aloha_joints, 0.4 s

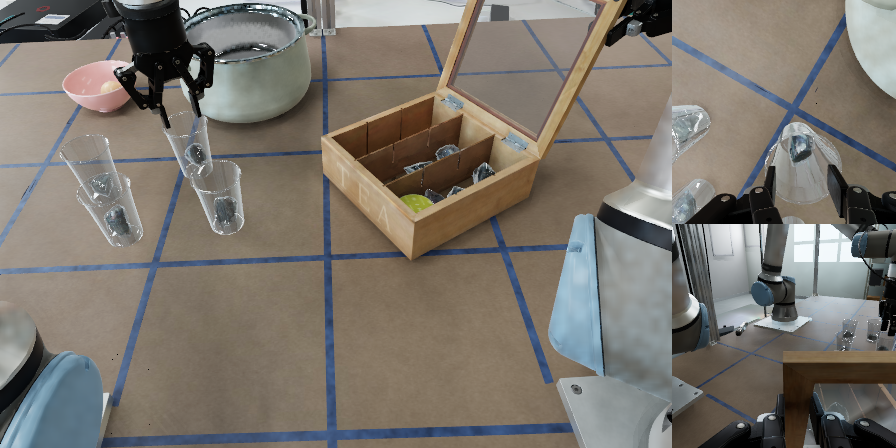R joints 58 -59 80 -40 -65 -172, 463 -367 239, -50 82 -29, 86 52 0, 24. L joints -93 -104 -111 -55 90 -34, 515 213 111, 0 0 -100, 51 -86 0, 47. Camera -146 -13 534, 70 0 -71, -3 -100 -3
[-1.625, -1.808, -1.938, -0.961, 1.570, -0.595, 0.53, 1.008, -1.029, 1.388, -0.691, -1.129, -3.001, 0.27]

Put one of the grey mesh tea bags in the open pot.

[-1.762, -1.815, -1.873, -1.016, 1.571, -0.731, 0.53, 1.008, -1.029, 1.388, -0.691, -1.129, -3.001, 0.00]
